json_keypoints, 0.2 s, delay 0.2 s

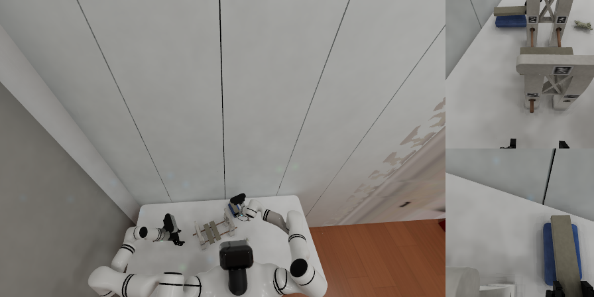R 441 -76 62, 34 14 -93, 36 -93 0, 29. L 297 288 146, 20 -36 -91, -94 -33 -8, 61. Camera -101 45 1355, 66 -3 -75, -8 -100 -2
{"right": {"points": [400.2, -92.7, 173.0, 432.5, -53.2, 61.6, 450.5, -99.2, 61.5]}, "left": {"points": [273.4, 330.8, 255.1, 258.9, 274.2, 142.6, 335.6, 301.0, 148.8]}}

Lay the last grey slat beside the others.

{"right": {"points": [382.2, -78.3, 273.7, 420.2, -53.3, 162.1, 427.3, -72.0, 162.2]}, "left": {"points": [273.5, 330.9, 254.9, 259.0, 274.2, 142.5, 335.7, 301.0, 148.7]}}
